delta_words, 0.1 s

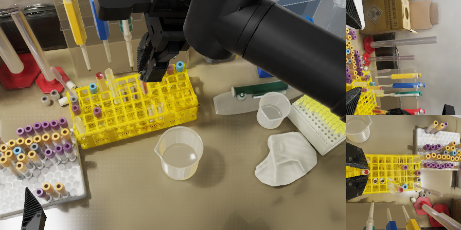R -51 672 396, -33 94 -8, -25 -1 97, 11. L -262 614 179, -4 23 97, 100 4 3, 95. Camera 833, 0 91 42, 100 0 0

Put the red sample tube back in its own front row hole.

R near 2 tipaway 0 close 7
